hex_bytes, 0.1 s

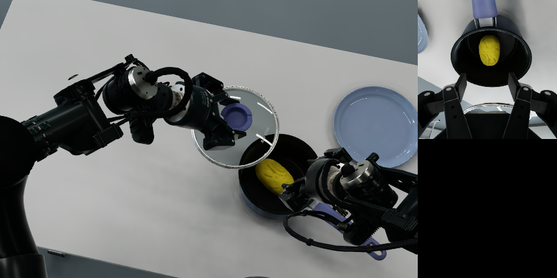R 171 1025 290, -22 92 32, -74 6 -67, 65. L 53 979 389, 66 74 12, -17 -1 99, 61. Camera 1182, 0 94 34, 100 0 0

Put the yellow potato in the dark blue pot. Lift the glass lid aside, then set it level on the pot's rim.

87C7DC7977CC7B88094107C879587682380A82FC40
